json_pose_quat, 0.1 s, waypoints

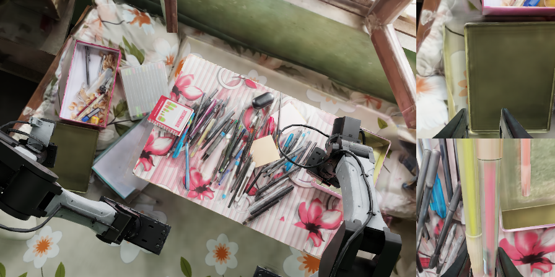R 332 -180 108, -4 0 -100, -17 -99 0, 21. L 94 578 20, 26 30 -92, 24 -94 -24, 27. Camera 111 49 1126, 18 8 -98, 40 -92 0
{"right": {"position": [0.332, -0.180, 0.108], "rotation": [0.001, 0.996, -0.083, -0.020], "gripper": 0.021}, "left": {"position": [0.094, 0.578, 0.020], "rotation": [0.139, -0.974, -0.101, -0.149], "gripper": 0.027}}

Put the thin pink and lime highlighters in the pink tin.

{"right": {"position": [0.361, -0.241, 0.117], "rotation": [0.001, 0.998, -0.062, -0.008], "gripper": 0.000}, "left": {"rotation": [0.140, -0.974, -0.102, -0.149], "gripper": 0.028}}
